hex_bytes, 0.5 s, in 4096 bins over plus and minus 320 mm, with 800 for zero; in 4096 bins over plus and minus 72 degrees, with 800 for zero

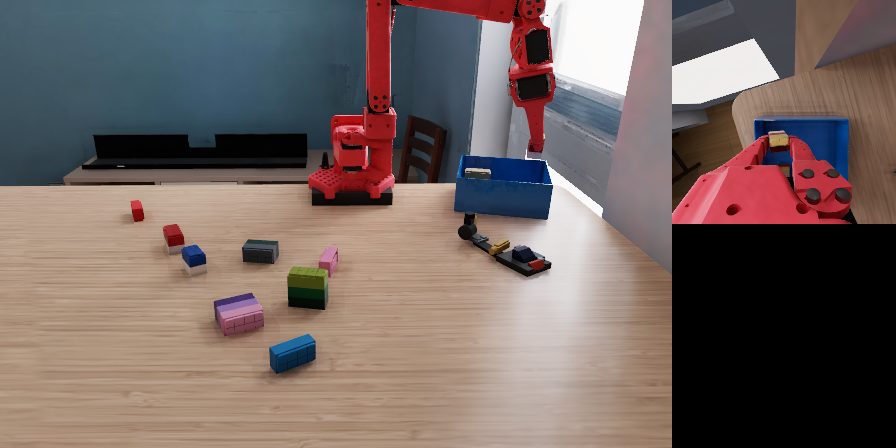R 243 160 648, 23 97 0, -28 7 -96, 16. Camera 238, 0 38 92, 100 0 0

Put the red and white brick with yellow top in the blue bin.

7E881B86780D82284DFFF
